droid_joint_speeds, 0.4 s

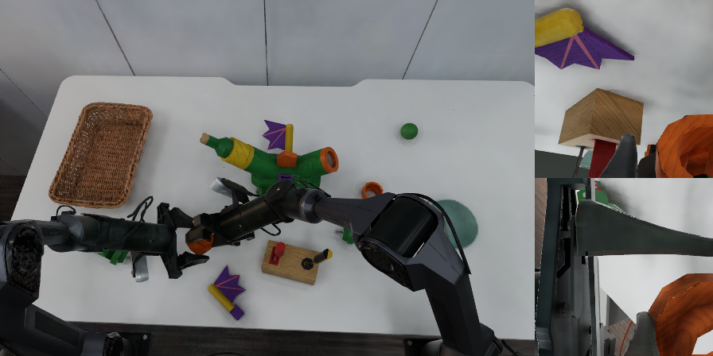R joints 48 128 -76 85 39 -32, 229 162 90, -16 80 -57, 8 -57 -82, 58. L joints 6 100 -25 -77 46 -36, 225 172 82, 13 -69 -71, 94 31 -13, 80. Camera -3 -1 855, 44 3 -90, 1 -100 -3

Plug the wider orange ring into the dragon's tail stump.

[0.00, 0.00, 0.00, 0.00, 0.00, 0.00, 0.84, 0.00, 0.00, 0.00, 0.01, 0.00, -0.01, 0.62]
